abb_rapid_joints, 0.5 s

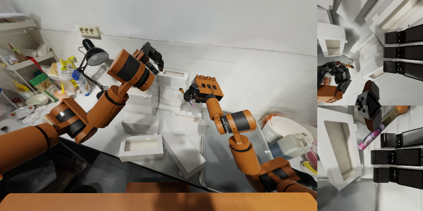R joints 132 -82 -116 -108 -23 65 41, 599 -193 267, -3 29 -96, -55 80 26, 12, tips -134 -59 125, -125 -84 110, -87 -99 113, -68 -126 102. L joints -152 -107 -47 85 38 -95 94, 650 2 428, 3 -78 -63, 43 58 -69, 46, tips -134 61 128, -139 112 128, -117 140 126, -90 162 115. Torso joints 631. Base. Head 0 45. Camera 89 2 708, 72 -1 -70, 0 -100 0
T_ROB_R: MoveAbsJ [131.8,-82.3,-116.4,-108.3,-23.4,64.5,40.7], vmax, fine, tool0;
T_ROB_R: g_MoveTo 12.2;
T_ROB_R: Set_thumb [-134.1,-59.2,125.0];
T_ROB_R: Set_index [-124.7,-83.5,109.8];
T_ROB_R: Set_middle [-86.8,-99.0,113.3];
T_ROB_R: Set_ring [-67.9,-126.2,102.5];
T_ROB_L: MoveAbsJ [-151.5,-107.4,-47.4,85.0,37.7,-94.6,93.7], vmax, fine, tool0;
T_ROB_L: g_MoveTo 45.9;
T_ROB_L: Set_thumb [-133.6,60.5,127.9];
T_ROB_L: Set_index [-139.5,112.0,128.4];
T_ROB_L: Set_middle [-116.5,139.6,126.2];
T_ROB_L: Set_ring [-90.3,162.5,115.0];
Set_torso [630.6];
Set_base [0.0,0.0,0.0];
Set_head [0.0,45.0];

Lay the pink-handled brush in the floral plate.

T_ROB_R: MoveAbsJ [130.9,-86.8,-118.0,-107.3,-31.3,64.0,47.0], vmax, fine, tool0;
T_ROB_R: g_MoveTo 11.0;
T_ROB_R: Set_thumb [-134.1,-59.0,125.1];
T_ROB_R: Set_index [-125.0,-83.9,110.3];
T_ROB_R: Set_middle [-86.5,-98.8,113.2];
T_ROB_R: Set_ring [-67.4,-125.8,102.3];
T_ROB_L: MoveAbsJ [-151.6,-108.5,-47.4,83.0,39.1,-95.8,92.6], vmax, fine, tool0;
T_ROB_L: g_MoveTo 44.6;
T_ROB_L: Set_thumb [-133.1,60.9,127.6];
T_ROB_L: Set_index [-139.2,111.8,128.8];
T_ROB_L: Set_middle [-116.8,139.9,126.1];
T_ROB_L: Set_ring [-90.5,162.7,115.1];
Set_head [0.0,44.9];
